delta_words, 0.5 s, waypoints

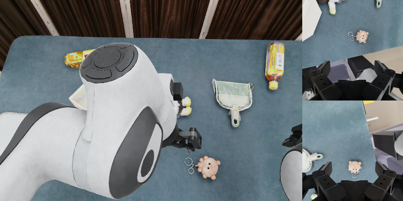R 322 566 73, 0 100 -4, -30 -4 -95, 85. L 45 532 104, 28 95 -11, 95 -30 -11, 85. Camera 855, 0 92 38, 100 0 0

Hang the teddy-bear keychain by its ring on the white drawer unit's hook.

R down 1 tipaway 0 L right 101 down 91 away 3 tipnear 16 ccw 36 tipright 3
